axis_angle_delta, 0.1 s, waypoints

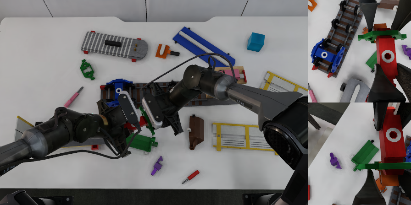R 254 9 124, -18 51 -84, 90 42 6, 45. L 220 84 155, 24 -39 -89, -90 -44 -5, 26. Camera 11 5 845, 38 0 -92, -2 -100 -1

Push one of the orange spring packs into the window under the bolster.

right position: 0.4 -1.3 1.8; rotation: -0.06 0.98 0.20 0.2; gripper: 4.5
left position: -0.2 0.2 -0.1; rotation: -0.04 -0.73 -0.68 0.6; gripper: 0.0
